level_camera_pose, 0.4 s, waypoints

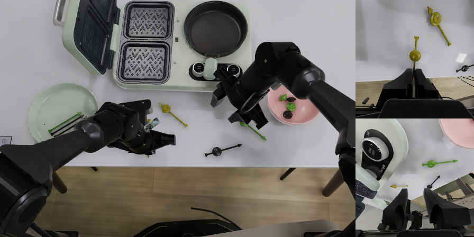R 79 769 298, -34 94 -8, 62 15 -77, 36. L -106 826 222, 16 99 2, 99 -16 -1, 2. Camera 857, -4 94 34, 100 4 0
R520692325466594492562515423036 L473707306516599502599484499002

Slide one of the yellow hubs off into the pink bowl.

R516692324464593490558514419037 L477703309525597508591480464000
